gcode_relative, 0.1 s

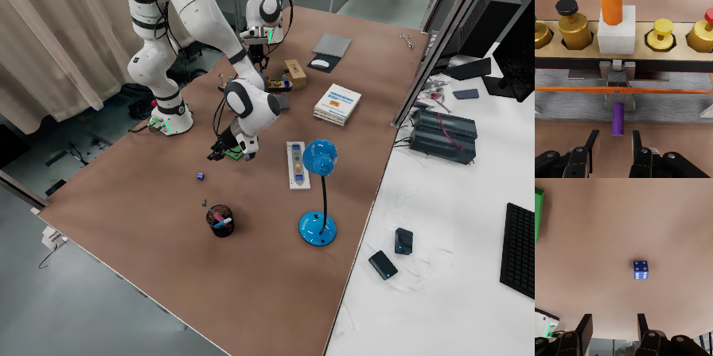R 351 -687 129, -64 -27 -72, 37 -93 2, 49. L 213 -83 104, 31 -50 -81, -85 -53 0, 36. Camera 856 -1152 849, -28 52 -81, 88 47 -1

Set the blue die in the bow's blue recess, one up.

T1 G91 G1 X-0.3 Y-5.6 Z-10.3 A-0.2 B0.1 C0.0 S48.0
T2 G91 G1 X-0.4 Y-0.2 Z-0.2 A0.0 B0.0 C0.0 S35.6
